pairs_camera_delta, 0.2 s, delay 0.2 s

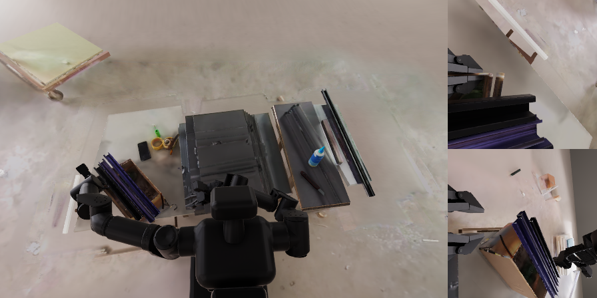R -186 281 1243, -83 43 35, -19 -81 56, 34. L -732 208 1384, -37 15 92, 70 -60 38, 5. Camera 1265, 0 -50 -86

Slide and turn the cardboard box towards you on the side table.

R: position x=+0 y=+0 z=+0 rotation rx=+0.0 ry=+0.0 rz=+0.0 grip=-1 | L: position x=+22 y=-25 z=+12 rotation rx=+0.6 ry=+2.7 rz=+4.1 grip=-5
